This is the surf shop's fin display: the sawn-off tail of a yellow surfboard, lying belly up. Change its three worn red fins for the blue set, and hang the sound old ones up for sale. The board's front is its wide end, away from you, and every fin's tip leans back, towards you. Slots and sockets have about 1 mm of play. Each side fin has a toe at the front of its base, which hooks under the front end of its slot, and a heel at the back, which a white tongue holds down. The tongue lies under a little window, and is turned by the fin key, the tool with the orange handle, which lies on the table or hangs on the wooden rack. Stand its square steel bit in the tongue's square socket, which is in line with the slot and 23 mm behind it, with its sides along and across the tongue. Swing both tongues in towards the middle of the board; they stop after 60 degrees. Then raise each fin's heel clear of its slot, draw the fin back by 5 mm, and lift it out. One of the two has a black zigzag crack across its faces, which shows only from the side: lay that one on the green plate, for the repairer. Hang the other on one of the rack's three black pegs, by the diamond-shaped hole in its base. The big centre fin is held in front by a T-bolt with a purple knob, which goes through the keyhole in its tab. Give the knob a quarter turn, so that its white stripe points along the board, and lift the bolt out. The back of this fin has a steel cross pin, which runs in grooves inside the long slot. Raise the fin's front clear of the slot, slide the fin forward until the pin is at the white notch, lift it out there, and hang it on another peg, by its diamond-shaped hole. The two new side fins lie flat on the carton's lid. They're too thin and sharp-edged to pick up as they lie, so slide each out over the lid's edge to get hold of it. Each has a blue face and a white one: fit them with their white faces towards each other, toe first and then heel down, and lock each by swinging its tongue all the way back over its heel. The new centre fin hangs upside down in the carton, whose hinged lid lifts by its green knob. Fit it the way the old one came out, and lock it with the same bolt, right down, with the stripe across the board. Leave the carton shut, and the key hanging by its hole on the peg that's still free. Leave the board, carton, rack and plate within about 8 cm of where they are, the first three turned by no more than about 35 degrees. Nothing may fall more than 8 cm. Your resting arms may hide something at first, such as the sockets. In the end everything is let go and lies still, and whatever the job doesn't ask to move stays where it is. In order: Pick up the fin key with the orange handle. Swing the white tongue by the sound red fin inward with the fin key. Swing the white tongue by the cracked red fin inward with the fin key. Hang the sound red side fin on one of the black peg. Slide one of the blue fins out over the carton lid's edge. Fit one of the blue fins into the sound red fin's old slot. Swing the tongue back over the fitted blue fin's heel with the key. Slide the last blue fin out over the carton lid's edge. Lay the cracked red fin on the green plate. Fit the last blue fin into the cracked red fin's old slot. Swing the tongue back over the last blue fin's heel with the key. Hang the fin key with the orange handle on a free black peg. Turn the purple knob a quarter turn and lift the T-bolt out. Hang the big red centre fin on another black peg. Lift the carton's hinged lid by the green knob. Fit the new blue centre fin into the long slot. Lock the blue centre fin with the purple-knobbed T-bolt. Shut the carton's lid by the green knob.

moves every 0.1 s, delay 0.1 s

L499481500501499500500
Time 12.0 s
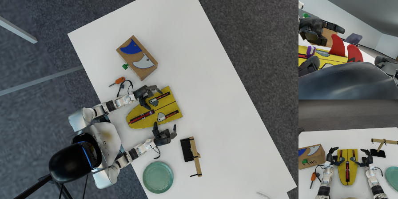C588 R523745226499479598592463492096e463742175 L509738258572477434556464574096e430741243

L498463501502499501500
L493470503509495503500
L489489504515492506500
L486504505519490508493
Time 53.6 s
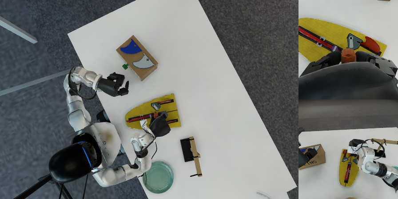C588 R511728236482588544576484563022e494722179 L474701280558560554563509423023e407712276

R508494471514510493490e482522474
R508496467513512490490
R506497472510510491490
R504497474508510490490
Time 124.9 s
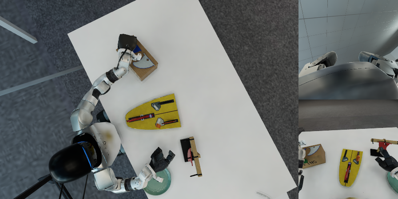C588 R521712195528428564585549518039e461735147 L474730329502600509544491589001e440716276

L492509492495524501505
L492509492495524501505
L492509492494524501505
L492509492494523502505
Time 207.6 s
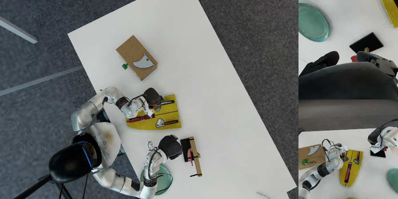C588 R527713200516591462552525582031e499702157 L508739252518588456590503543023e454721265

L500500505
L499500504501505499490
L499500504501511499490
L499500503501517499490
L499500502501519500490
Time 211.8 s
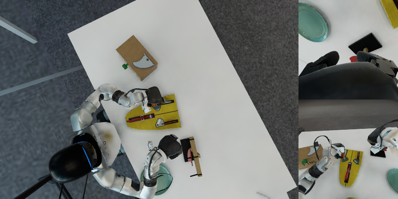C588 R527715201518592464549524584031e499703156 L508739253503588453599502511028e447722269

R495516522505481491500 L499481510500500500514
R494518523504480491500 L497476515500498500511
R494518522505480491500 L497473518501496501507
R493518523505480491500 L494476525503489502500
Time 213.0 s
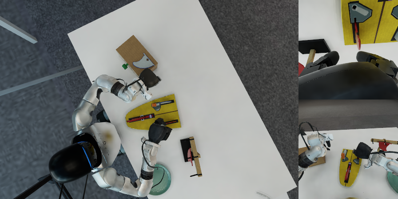C588 R522734223554584506488501599031e494715154 L502722277509595471585507551025e449705277

R495508507501493498500 L490498535509478505492
R496503502 L489500535509478505490
R497501502 L489501536509477505493
R497501502 L489502536509477505495
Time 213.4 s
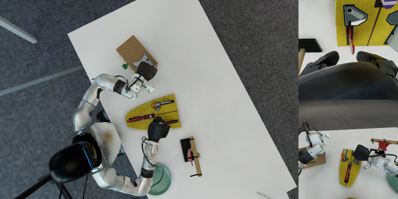C588 R522737225556582512480500598031e493717155 L499722287509598483570506571013e450701277

R497501501 L489503536509477505500
R497500502 L489505533508479505500
R497500502 L490505529507482504500
R497500502 L492503525507485504500
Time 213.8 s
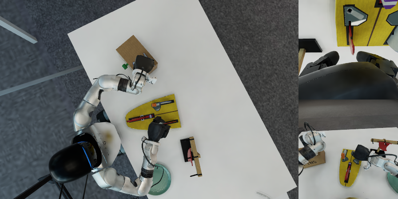C588 R522737225556582512480500598031e493717155 L496724298505600493550503586009e453700275

R497500502 L495500516505490502500
R497500502 L495500514505492502500
R497500502 L495501513505493501500
R497500501 L496502513505493502500
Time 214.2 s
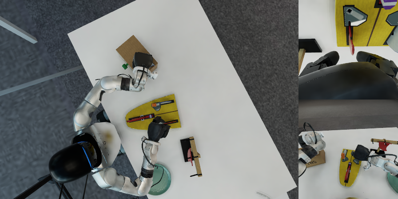C588 R522737225556582512480500598031e493717155 L494725303503600498540501592009e455701274

R498500501 L496502512504493502500
L495502512503493502500
L495502511503493501500
L495502511502493501500e504507495
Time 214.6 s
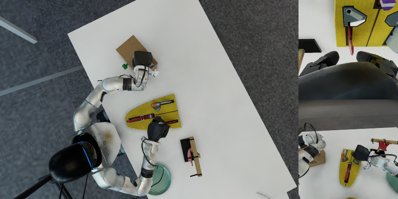C588 R521737225556582512480500598031e493717155 L493726306501600502534498594009e457702272

L496501508502495501500e503507496
L496499507503497501500
L497497505
L498499503
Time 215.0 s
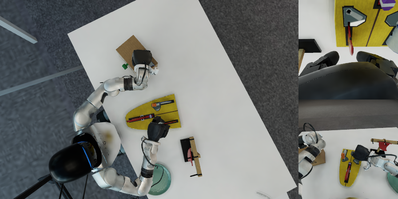C588 R521737225556582512479499598031e493717155 L493726308501600503530497595009e458703271

L498500503
L498499503
L497499502
L497499502
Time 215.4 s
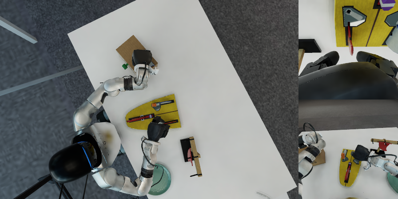C588 R521737225556582512479499598031e493717155 L493726308501600503530497595009e458703271

L497499503
L497499504
L497499504
L497500503
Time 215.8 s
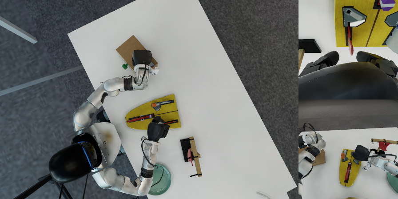C588 R521737225556582512479499598031e493717155 L493726308501600503530497595009e458704271

L497500503
L497500503
R504506501 L497505503
R508512502 L497511504
R512517502 L497513503
R514518501 L497512502
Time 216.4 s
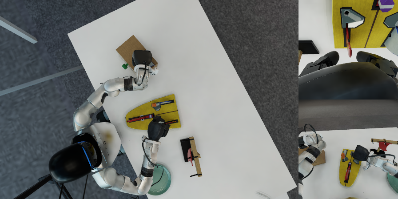C588 R522739226555582514478498598031e493718156 L493729308500600504530496595009e458705271

R514518501 L497509503
R514518501 L497507502
R510512500 L497509501
R507506499 L497511500
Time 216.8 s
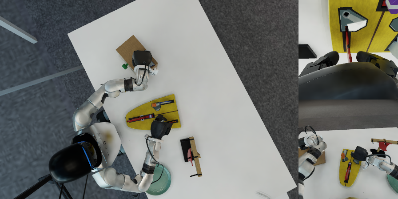C588 R525745227555583513478499598031e493719158 L493730309502600506530494595009e457706270

R504501499 L493511503498507502500
R503500499 L488510506498514503500
R503499499500501499468 L485510507497520503500
R503499499500501499468 L485509507497521503500
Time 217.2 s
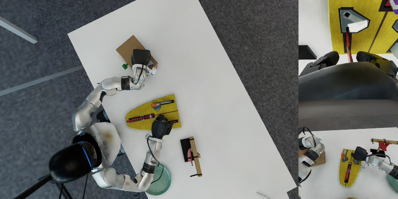C588 R526746227555582513479499598028e493720158 L492730311504600508540491591008e452708273

R503499499500501499478 L485509506497522503500
R503499499500501499495 L484509506497522504500
R503499499 L484509506496522504500
R502499499 L483509506496521504500e465505506
